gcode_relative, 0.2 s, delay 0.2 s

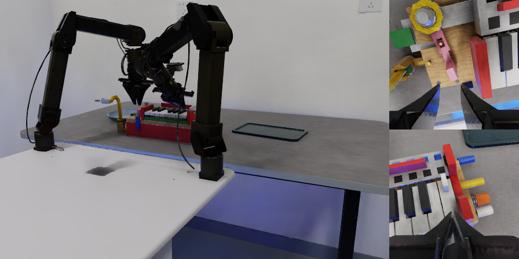R 246 -97 139, 67 -18 -72, -27 -96 -1, 0. L 279 113 135, -3 0 -100, -23 -97 1, 23. Camera -817 -631 371, 88 40 -26, 41 -91 -1

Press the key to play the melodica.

T1 G91 G1 X-0.5 Y-0.1 Z-0.3
T2 G91 G1 X-0.3 Y0.2 Z0.3 A0.0 B0.0 C0.0 S21.9
